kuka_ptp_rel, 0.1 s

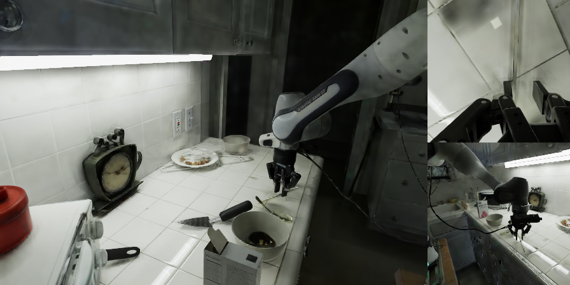R joints -20 21 -10 -114 5 134 -92, 524 -298 22, -2 1 -100, -87 50 2, 31. Camera 382 536 492, 42 -84 -34, -89 -45 2

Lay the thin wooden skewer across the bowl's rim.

PTP_REL {A1 -0.04, A2 0.27, A3 0.05, A4 -0.02, A5 0.05, A6 0.28, A7 -0.03}
GRIP(31.4)
